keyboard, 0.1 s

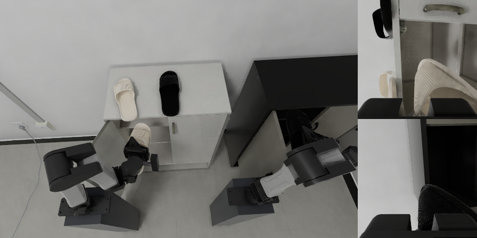R 507 778 394, 10 19 98, -7 98 -18, 4. L -222 853 385, 12 25 96, 0 97 -25, 5. Camera 827, -1 87 50, 100 1 0

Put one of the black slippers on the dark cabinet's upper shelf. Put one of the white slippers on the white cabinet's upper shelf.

R> d3 f14 w5 k1 j1 x4 L> a6 f6 w7 k1 q1 j1 x5
